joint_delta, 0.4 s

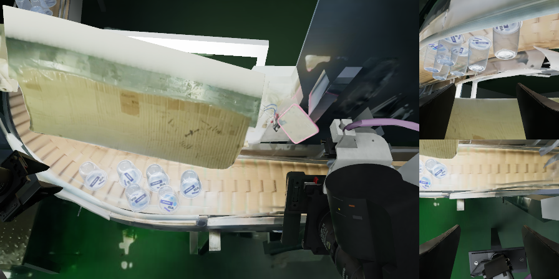R joints 20 59 103 -87 20 17, 177 -210 377, 76 -7 -65, -10 -100 0, 72. L joints 28 106 95 -80 19 -100, 351 307 167, 14 -30 -94, 79 61 -8, 72. Camera 45 -46 811, 52 -4 -86, -7 -100 0

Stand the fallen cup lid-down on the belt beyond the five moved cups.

done
